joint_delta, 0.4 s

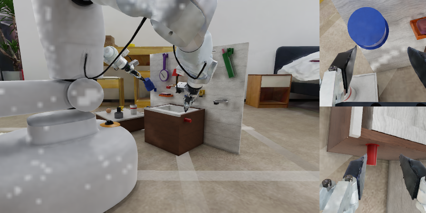R joints -42 29 -10 104 -8 0 -42, 459 -175 271, 38 55 -74, 83 15 54, 37. L joints 21 -11 36 -129 -82 15 -53, 500 302 406, 83 8 -55, -5 -97 -22, 61. Camera -212 -768 448, 62 76 -18, 77 -63 0

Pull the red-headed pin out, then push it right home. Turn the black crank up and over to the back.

R475517504479487459519493 L554502572510742478521493
